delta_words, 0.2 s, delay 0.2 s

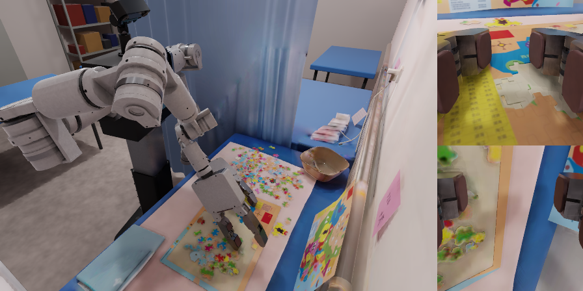R 108 760 503, 52 76 -39, 70 -64 -32, 101. L 131 790 693, 65 21 -73, -75 0 -66, 51. Camera 812, 0 56 83, 100 0 0

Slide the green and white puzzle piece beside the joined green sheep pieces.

R left 3 up 36 near 23 tipaway 0 L up 19 away 4 tipleft 1 close 1
